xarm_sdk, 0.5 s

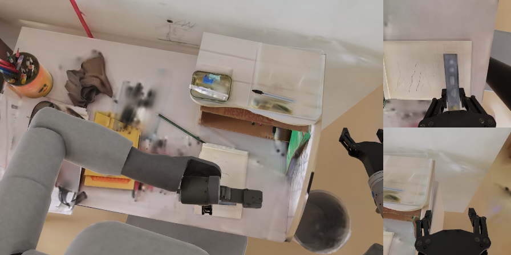R 464 -328 242, 79 21 -58, 26 -96 1, 72. L 234 -42 45, 3 -12 -99, -97 -23 0, 24. Camera 140 -21 1105, 24 8 -97, 30 -95 0
right.set_servo_cartesian([464.0, -327.8, 241.9, 179.0, -54.7, 16.1])
right.set_gripper_position(850)
left.set_servo_cartesian([234.1, -41.9, 45.5, -179.9, -7.3, -76.6])
left.set_gripper_position(277)

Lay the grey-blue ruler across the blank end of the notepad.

left.set_servo_cartesian([229.0, -74.3, 32.8, -179.6, -7.2, -80.7])
left.set_gripper_position(197)
